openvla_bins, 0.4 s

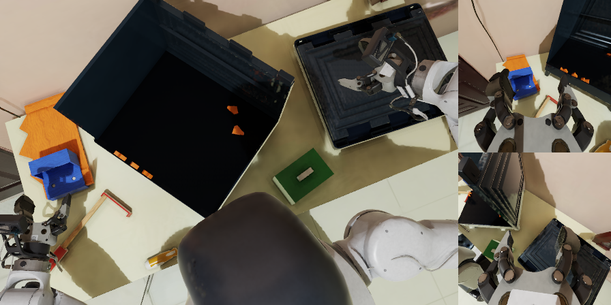R 269 -197 888, -73 -33 60, 50 -85 15, 89. L -429 105 949, 1 -91 41, 100 -2 -8, 90. Camera 1166, 0 -19 -98

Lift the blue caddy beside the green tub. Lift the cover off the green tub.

104 195 193 141 105 76 105 123 130 168 144 196 167 60
